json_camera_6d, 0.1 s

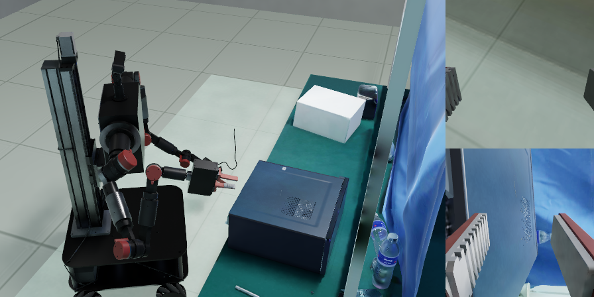R 38 126 1811, 98 16 14, 21 -71 -67, 36. L 6 184 2910, 73 53 44, 11 55 -83, 70. Base. Camera 1342, 0 -83 -56
{"right": {"position": [0.038, 0.126, 1.811], "rotation": [0.008, -0.684, 0.730, 0.210, -0.712, -0.670], "gripper": 0.036}, "left": {"position": [0.006, 0.184, 2.910], "rotation": [0.680, -0.651, -0.338, 0.110, 0.546, -0.831], "gripper": 0.070}, "base": [0.000, 0.000, 0.000]}

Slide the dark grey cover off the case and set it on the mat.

{"right": {"position": [0.030, 0.129, 1.825], "rotation": [-0.016, -0.643, 0.766, 0.232, -0.747, -0.623], "gripper": 0.036}, "left": {"position": [0.006, 0.184, 2.910], "rotation": [0.681, -0.650, -0.337, 0.110, 0.546, -0.830], "gripper": 0.070}, "base": [0.000, 0.000, 0.000]}
